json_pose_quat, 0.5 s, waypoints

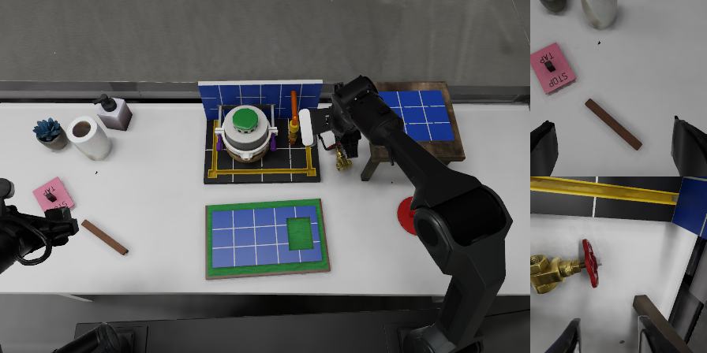R 445 -174 135, 32 -10 -94, 94 13 31, 30. L 198 357 286, 60 10 -79, 12 -99 -4, 69. Camera 3 5 849, 42 -1 -91, -2 -100 0
{"right": {"position": [0.445, -0.174, 0.135], "rotation": [0.157, 0.658, 0.733, 0.071], "gripper": 0.030}, "left": {"position": [0.198, 0.357, 0.286], "rotation": [0.037, -0.945, -0.051, -0.320], "gripper": 0.069}}

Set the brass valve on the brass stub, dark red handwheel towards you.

{"right": {"position": [0.435, -0.163, 0.119], "rotation": [0.176, 0.605, 0.775, 0.038]}, "left": {"position": [0.209, 0.358, 0.282], "rotation": [0.019, -0.947, -0.057, -0.315]}}
